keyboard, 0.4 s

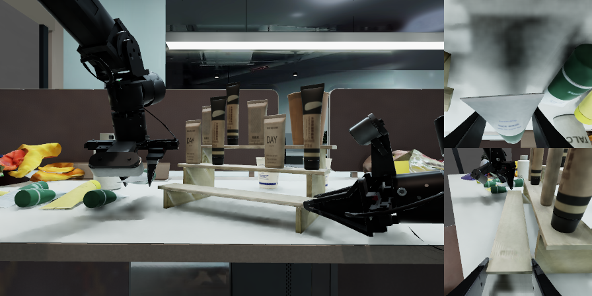R 136 77 353, -82 17 55, 56 1 83, 49. L -170 67 517, 0 93 37, -100 1 -1, 46. Camera 116, 0 0 100, 100 0 0

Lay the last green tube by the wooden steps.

R> x7 L> a6 f13 e1 x6
